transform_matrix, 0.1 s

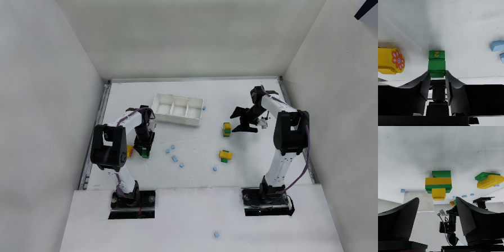R 359 -201 81, 0 36 -93, -100 3 2, 81. L 223 269 45, -15 3 -99, -14 -99 0, 31. Camera -172 40 961, 51 0 -86, -2 -100 -1
right matrix: -0.037 -0.999 -0.003 0.359 -0.932 0.034 0.362 -0.201 -0.362 0.017 -0.932 0.081; gripper: 0.081
left matrix: 0.979 -0.138 -0.150 0.223 -0.136 -0.990 0.025 0.269 -0.152 -0.004 -0.988 0.045; gripper: 0.031

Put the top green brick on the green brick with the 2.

right matrix: -0.037 -0.999 -0.003 0.359 -0.931 0.033 0.362 -0.201 -0.362 0.017 -0.932 0.081
left matrix: 0.980 -0.136 -0.142 0.226 -0.133 -0.991 0.029 0.269 -0.144 -0.009 -0.989 0.048; gripper: 0.000
